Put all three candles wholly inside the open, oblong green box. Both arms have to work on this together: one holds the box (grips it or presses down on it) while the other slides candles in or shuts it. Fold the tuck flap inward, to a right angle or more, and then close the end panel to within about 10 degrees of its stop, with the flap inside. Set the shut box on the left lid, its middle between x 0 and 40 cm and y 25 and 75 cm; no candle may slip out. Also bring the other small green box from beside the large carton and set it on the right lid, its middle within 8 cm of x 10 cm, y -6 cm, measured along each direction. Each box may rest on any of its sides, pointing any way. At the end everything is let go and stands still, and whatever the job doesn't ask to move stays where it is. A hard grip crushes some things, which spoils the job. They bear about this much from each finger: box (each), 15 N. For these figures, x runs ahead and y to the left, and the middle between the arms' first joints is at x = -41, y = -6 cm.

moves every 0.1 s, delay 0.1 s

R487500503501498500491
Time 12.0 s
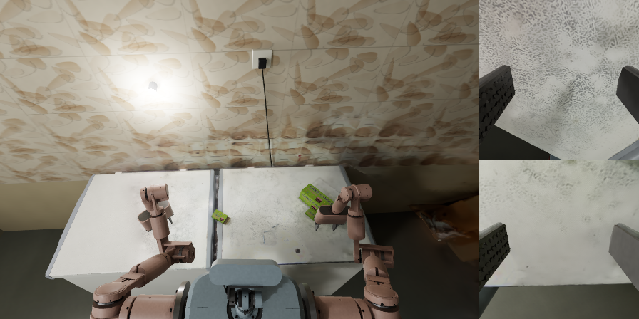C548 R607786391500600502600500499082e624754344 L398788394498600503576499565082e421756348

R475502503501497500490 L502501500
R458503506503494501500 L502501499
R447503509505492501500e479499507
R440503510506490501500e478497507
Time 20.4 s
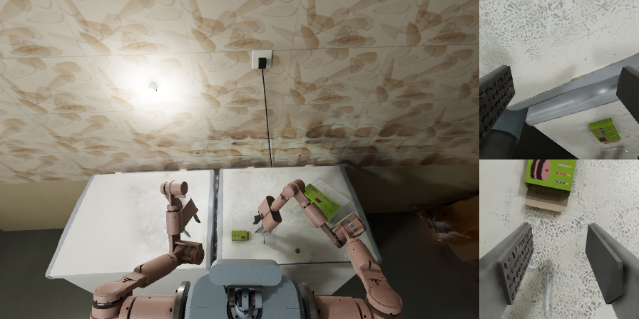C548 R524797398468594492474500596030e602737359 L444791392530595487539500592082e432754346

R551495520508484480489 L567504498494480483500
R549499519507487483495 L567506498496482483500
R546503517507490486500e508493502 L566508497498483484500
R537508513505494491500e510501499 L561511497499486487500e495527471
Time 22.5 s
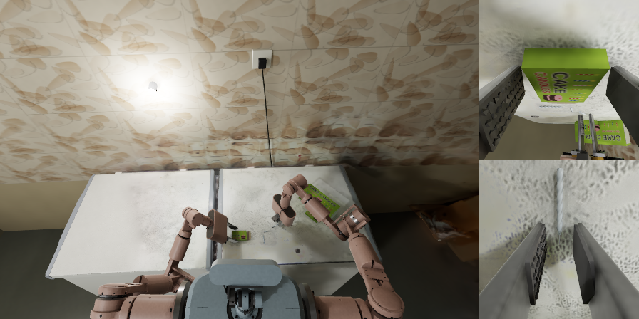C548 R553808408500600500451500587020e605732361 L493806390564577502497500600065e423773328

hold
hold
hold
R500503500
R500506500
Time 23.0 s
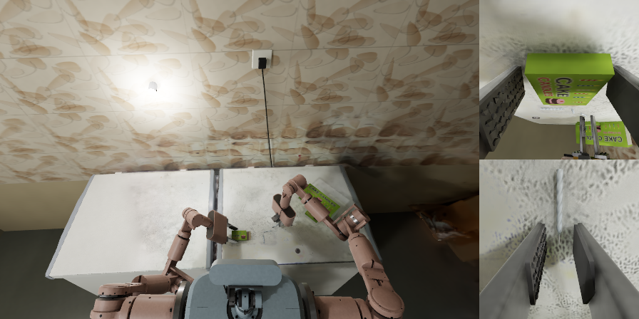C548 R553808408500600501451499587020e605732361 L492806390564577501497500600065e420773328

R500504500500500500495 L500500500500500500495e487500505
R500501500500500500495 L500500500500500500495e488500505
R500501500500500500495 L499501501500501501495
R500501499500500500495 L501500500500500500495
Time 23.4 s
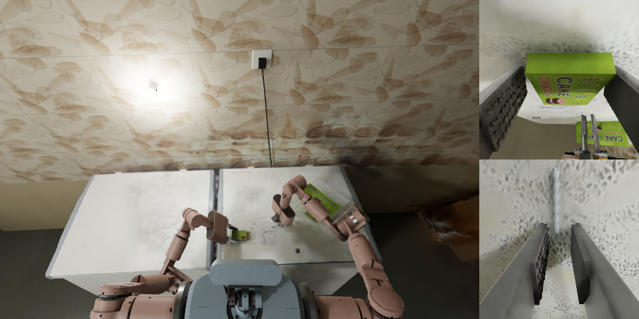C548 R552808408500600501451499587015e605732361 L492806390564577501498500600060e418773329

R501501499500501500495 L500500500500500500495
R501501499499500500495 L500500500500500500495
R501501499499500500495 L500500500500500500495
R501501499500500500495 L500500500500500500495
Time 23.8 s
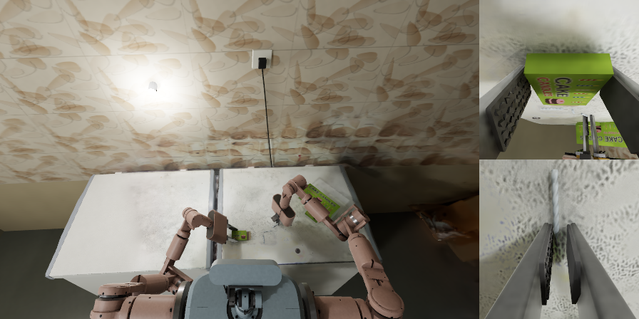C548 R552808409499600501451498587007e605732361 L492806390564577501498500600053e418773329

R501501500500500500495 L500500500500500500495
hold
hold
hold
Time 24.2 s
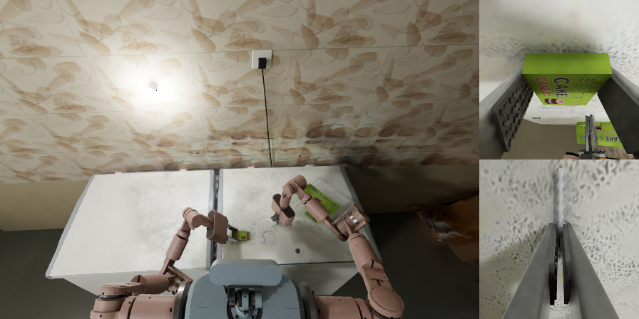C548 R552808409499600502451498587003e605732361 L492806390564577501498500600051e418773329

hold
R501501499500500499508
hold
hold
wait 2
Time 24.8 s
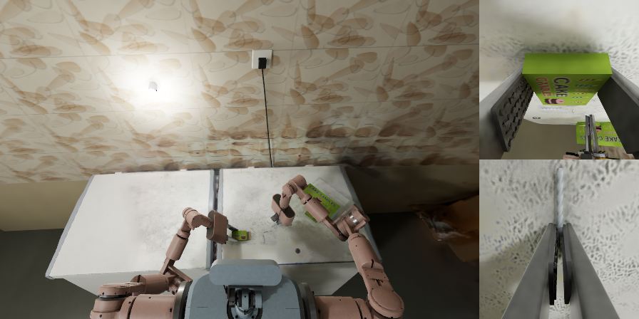C548 R552808409499600502451498587003e605732361 L492806390564577501498500600051e418773329

hold
R501501498
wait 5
R501487499500502500500 L501490499500499499500
R500473498500503500500 L501480499500498498500
R483467486501509498500 L501487494500498498500e487502500
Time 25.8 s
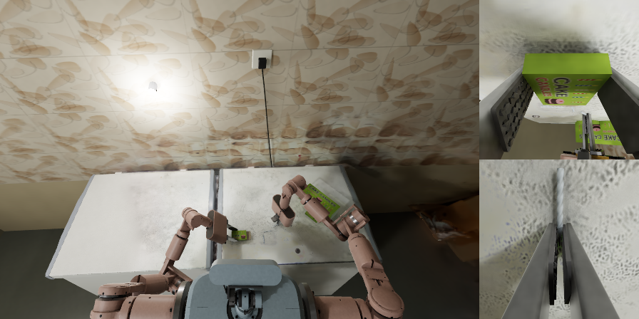C548 R552807407500600501453499588003e604732361 L492804390564577502497501600051e417773329

R470466474501516497500 L502497488500497498500e481507494
R457481464501517497500 L500501492
R450496459501519496500 L499502497
R449504461501515497500 Le486498505
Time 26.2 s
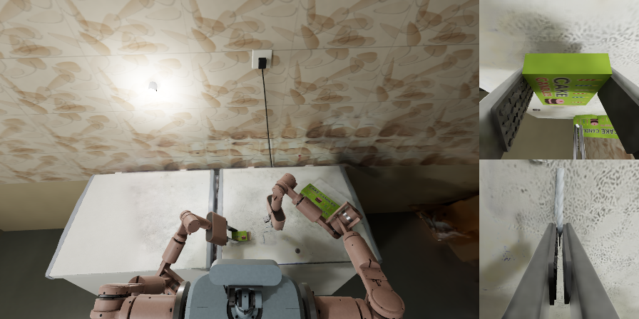C548 R539796397505600502478499597003e595730362 L492802387566575504493501600051e413775328

R451508466501511497500 Le483498507
R463510479500506498500
R474511490
R487506497
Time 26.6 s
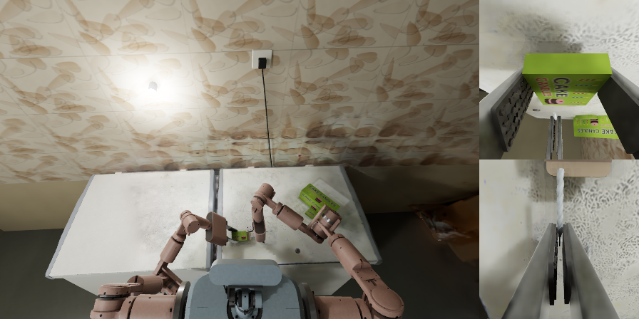C548 R522799386509600501492499600003e579732359 L492802387566575504493501600051e410774329

R496501499 Le490498505
Le491498504
hold
hold
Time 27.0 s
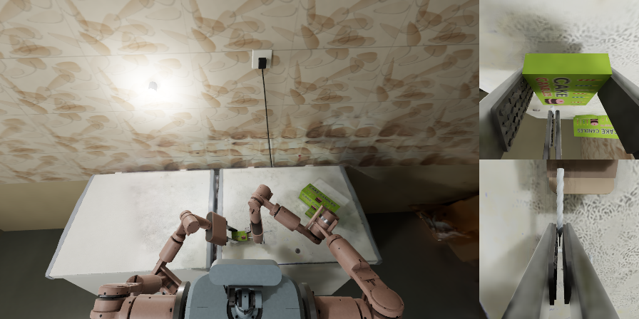C548 R520800385509600501492500600003e576733358 L492802387566575504493501600051e408774330

hold
R497503501
R494506501501501501500
R492505500
R491502499
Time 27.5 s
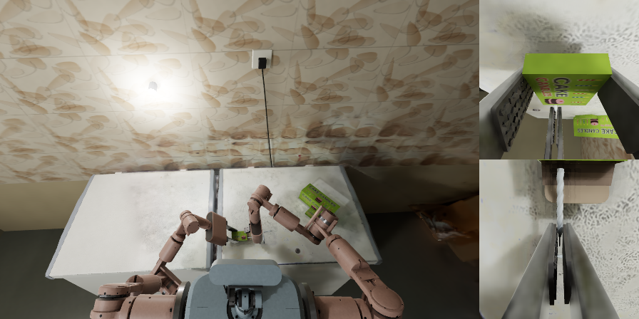C548 R518801386508600502493499600003e574733358 L492802387566575504493501600051e408774330

R485501498
R481501498
R483500498
R486500499
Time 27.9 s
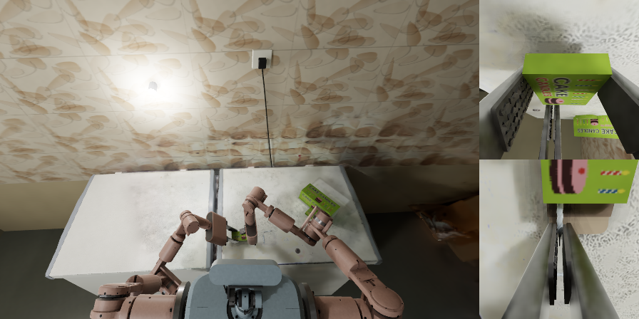C548 R512803384509600501493499600003e569732356 L492802387566575504493501600051e408774330

R492500499
R497499499
hold
hold
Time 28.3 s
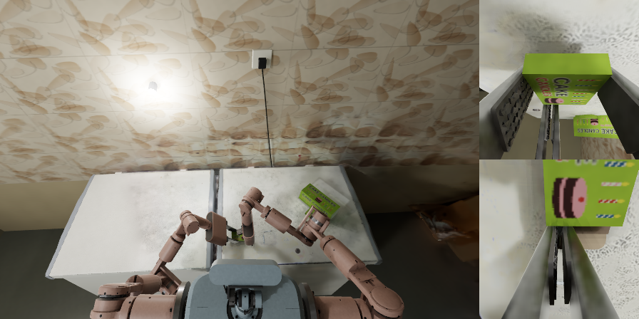C548 R510803384509600501493499600003e567731356 L492802387566575504493501600051e408774330

hold
R500500500500500500514
R500500500500500500507
hold
hold
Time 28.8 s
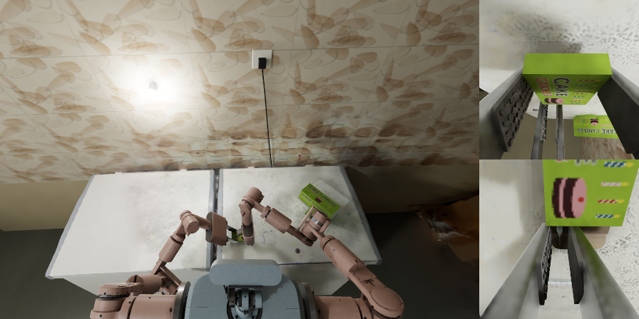C548 R510803384509600501493499600011e567731356 L492802387566575504493501600051e408774330

hold
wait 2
R507489502
R513478503
R531481513500497502500
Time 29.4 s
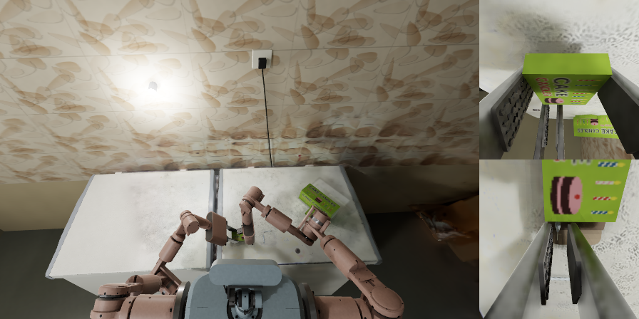C548 R512799385508600502492499600011e572731357 L492802387566575504493501600051e408774330

R548488522499494504500
R558498526499494504509
R560505528499495504509
R547512521499497503500
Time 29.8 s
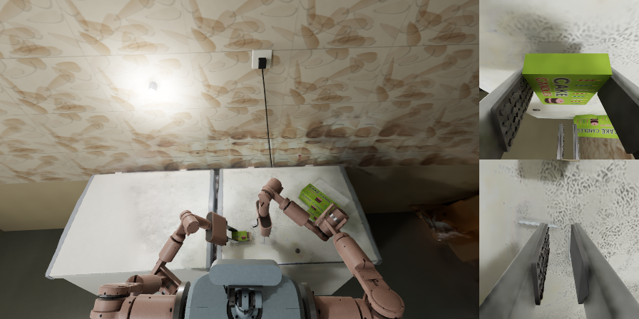C548 R530795393503600501483499599017e587731361 L492802387566575504493501600051e408774330

R535516515500499502500
R518517507
R507516502
R501509500
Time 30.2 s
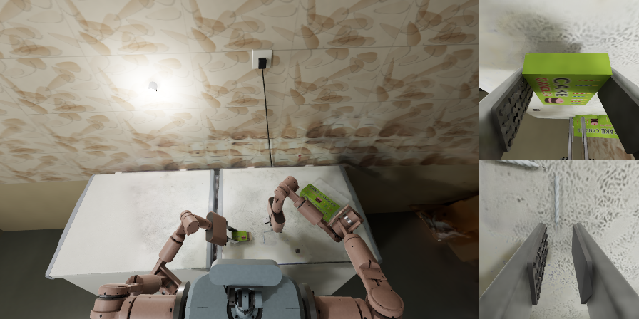C548 R541801398499600501481499598019e599734361 L492802387566575504493501600051e408774330

R500502499
hold
hold
R501507500
R502514500499501499500
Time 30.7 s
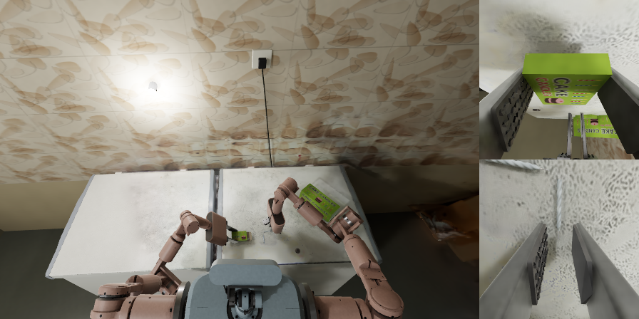C548 R541802398499600501480499598019e599735360 L492802387566575504493501600051e408774330

R501514499
R501512499
R500509499
R500506500
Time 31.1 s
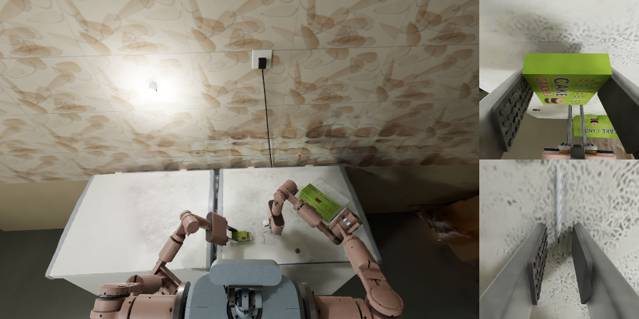C548 R542807398500600500482500598019e599737359 L492802387566575504493501600051e408774330

R500503500500500500495
R500501500500500500495
R500500500500500500494
R500500499500500500494
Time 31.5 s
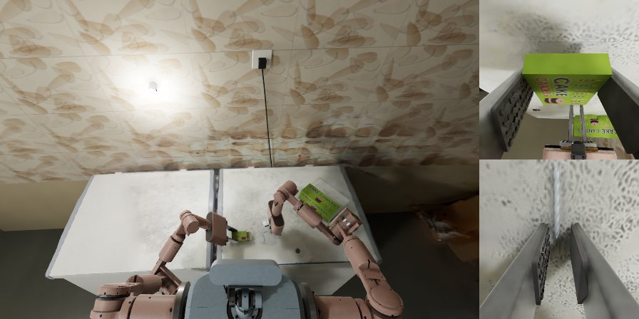C548 R542808398500600501482499598014e599737359 L492802387566575504493501600051e408774330

R500501499500500500495
R500501500500500500495
R500500500500500500495
R500500499500500500495
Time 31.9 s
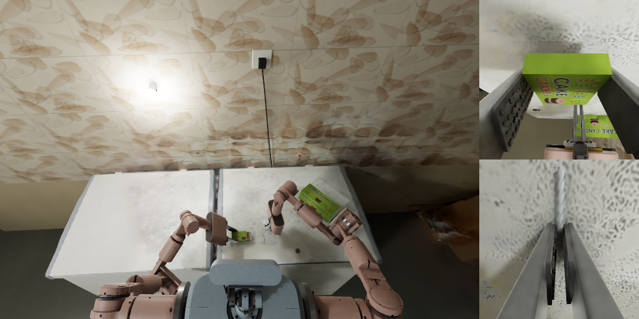C548 R541808399500600502482498598003e599737359 L492802387566575504493501600051e408774330

hold
hold
hold
R500500499500500500507
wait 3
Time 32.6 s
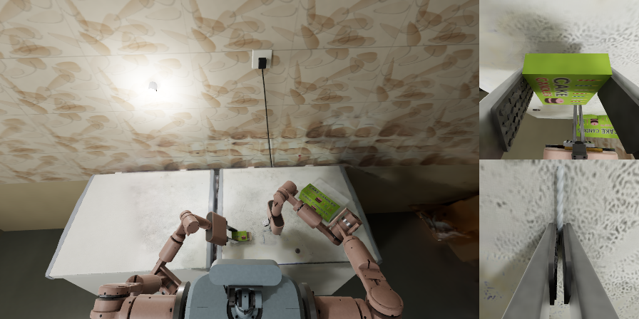C548 R541808399500600502481498598003e599737359 L492802387566575504493501600051e408774330

hold
R500487500
R500474499500501499500
R482471494500505497500
R464469493502507496500
R452486490502505496500
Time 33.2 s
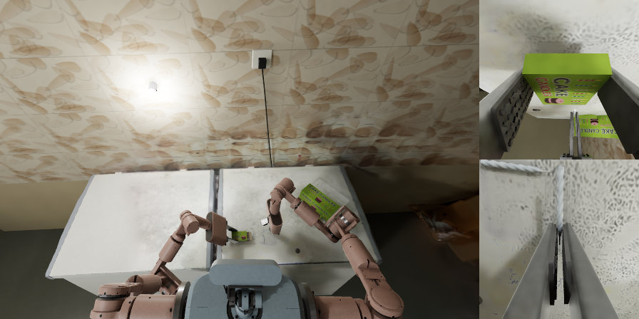C548 R538801396504600500487500599003e593734360 L492802387566575504493501600051e408774330

R449503489501504496500
R461509492501502498500
R474510496
R487505499
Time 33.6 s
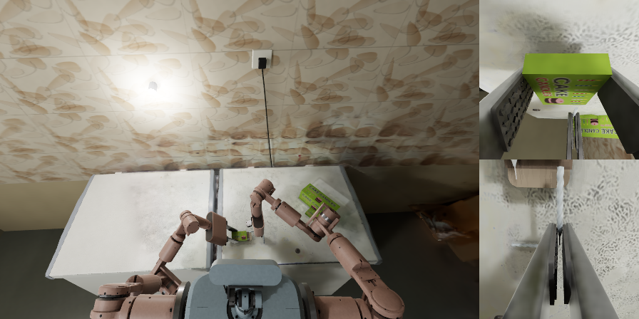C548 R520801393508600502493499600003e575729359 L492802387566575504493501600051e408774330

R496501499
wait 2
R499500500
R499502500500501501500
R495502499
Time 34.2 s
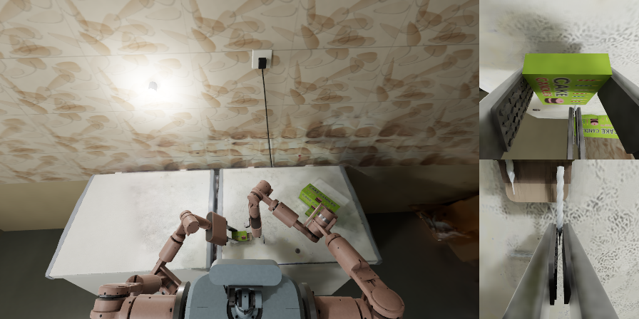C548 R519801393508600502493499600003e573729359 L492802387566575504493501600051e408774330

R492501499
R485500499
R481501499
R482500498
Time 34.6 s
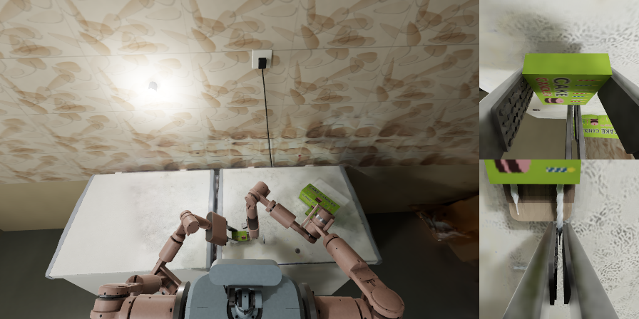C548 R514803392508600501494500600003e569729358 L492802387566575504493501600051e408774330

R484499498
R491499499
R497500500
hold
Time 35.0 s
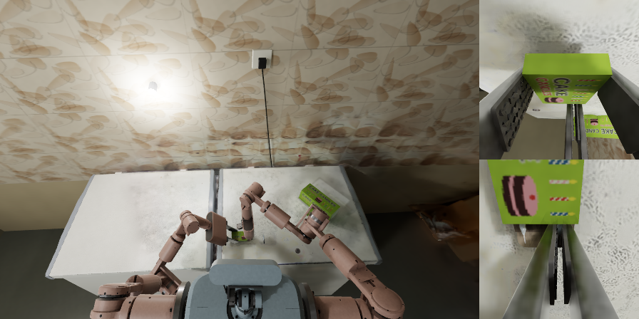C548 R510803391508600501493500600003e565727356 L492802387566575504493501600051e408774330

hold
hold
R500499500500500500514
R500499500500500500507
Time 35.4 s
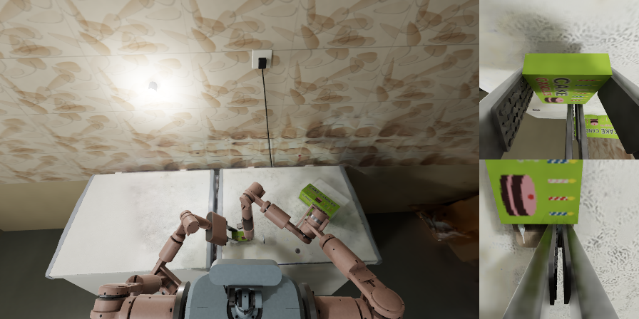C548 R510803391508600501494500600011e565727356 L492802387566575504493501600051e408774330

hold
hold
hold
hold
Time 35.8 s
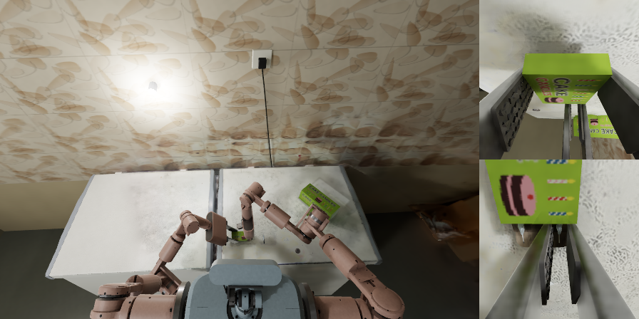C548 R510803392508600501494500600010e565727357 L492802387566575504493501600051e408774330

hold
R503490500
R507481500500499500500
R510483501500488500500
R513489502500478501500
R516494501500469502510
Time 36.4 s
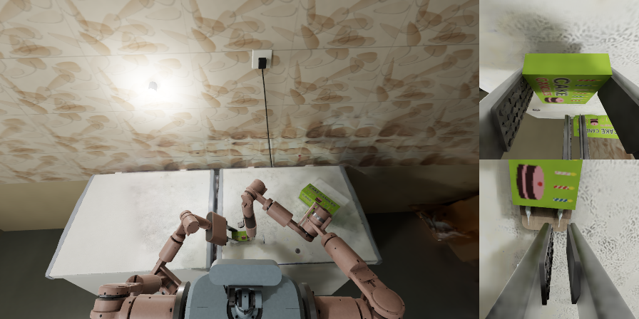C548 R511797392506600502480499598010e568726358 L492802387566575504493501600051e408774330

R519497501499463501509
R519500501499462501500
R517501501499462501500
R517502500499462501500
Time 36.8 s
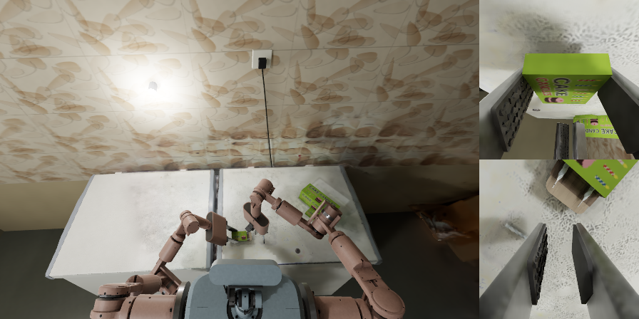C548 R518795391503600503430500571019e579727361 L492802387566575504493501600051e408774330

R517502500498462501500
R518504501498463500500
R518505501498465500500
R516508500499475500500
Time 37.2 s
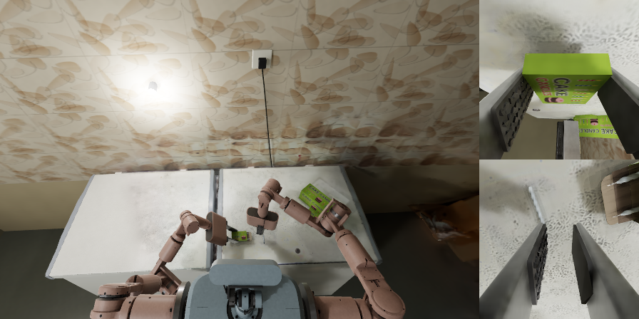C548 R526797390500600500401500512019e589726363 L492802387566575504493501600051e408774330

R514510500499485500500
R508513500499492500500
R503514501
R501509500
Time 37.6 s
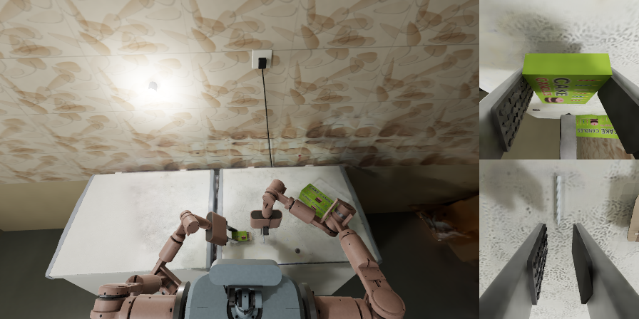C548 R529800390500600500400500498019e593726363 L492802387566575504493501600051e408774330

R501503500
hold
hold
R501508500
R501515500
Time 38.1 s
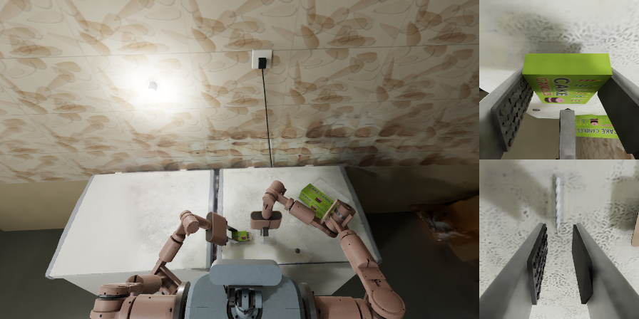C548 R529802390499600500400499498019e593728363 L492802387566575504493501600051e408774330

R501516499
R501514499
R501510500
R501507500
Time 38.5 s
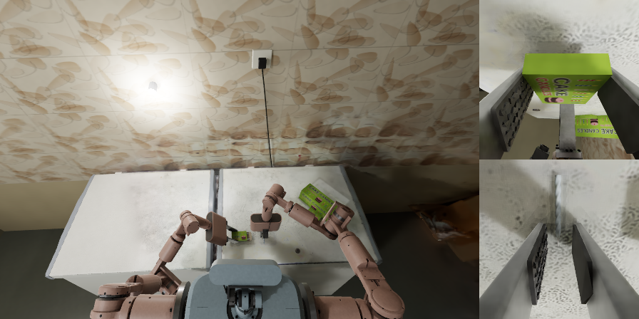C548 R529808390499600500400499498019e593730362 L492802387566575504493501600051e408774330

R501504500500500500495
R500501500500500500495
R500501500500500500494
R501501500500500500494
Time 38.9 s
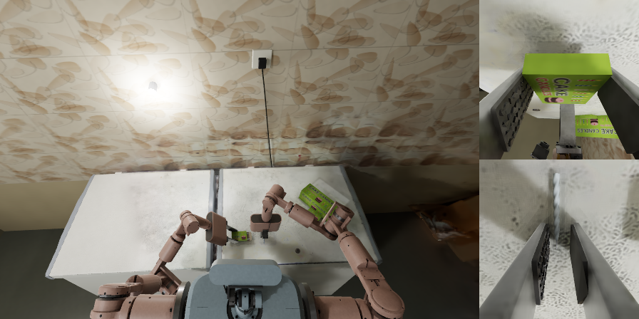C548 R529808390499600500400499498013e593731362 L492802387566575504493501600051e408774330

R501501500500500500495
R502501500500500499495
R502501500500501499495
R501501500500501500495
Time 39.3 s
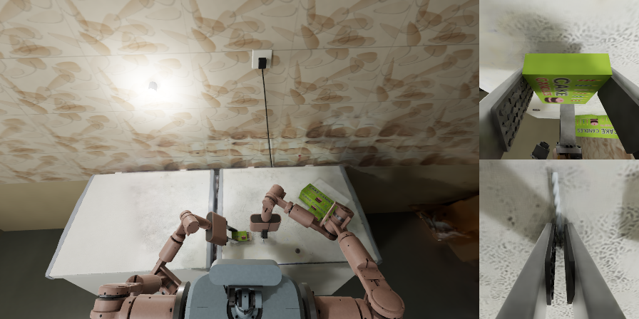C548 R528808390498600501400498498003e593731362 L492802387566575504493501600051e408774330

R502501501
R502501501
R502501500
R502501500500500499507
R502501501
R502501501
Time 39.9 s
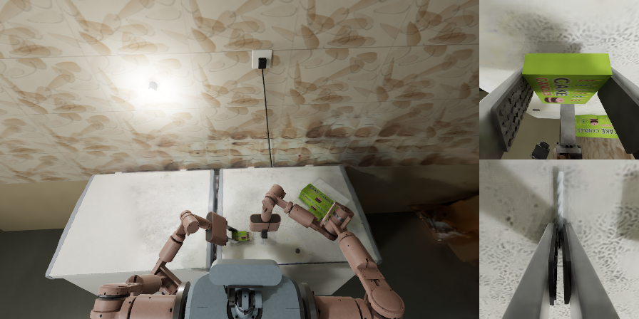C548 R528808390498600500400498498003e593731362 L492802387566575504493501600051e408774330

R502501500
R502501500
R502501501
R502501501
R502501500
R502501501
R502501501
R502501501
R502501501
R502501500
R502493500501503500500
R502485501501507500500
R501483501501520500500
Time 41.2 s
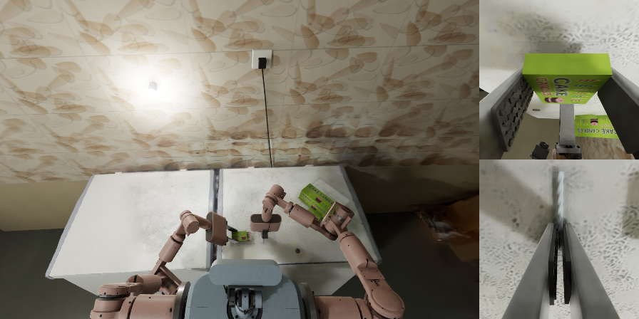C548 R529807390500600500400500503003e593731362 L492802387566575504493501600051e408774330

R500484501501531500500
R500486500501537500500
R499486499502540499500
R496488498502541499500
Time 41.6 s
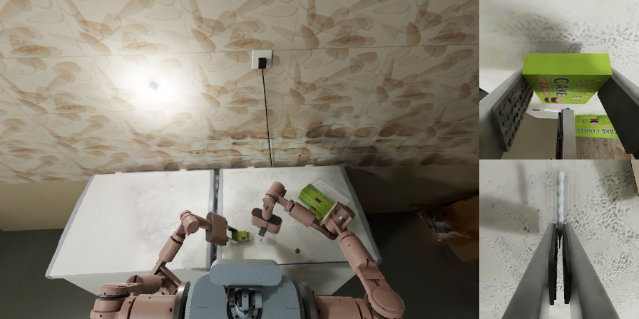C548 R529801390501600502414499550003e592730362 L492802387566575504493501600051e408774330

R493489497502541499500
R490496495501540499500
R487502494501540499500
R486505495500533499500e476511491
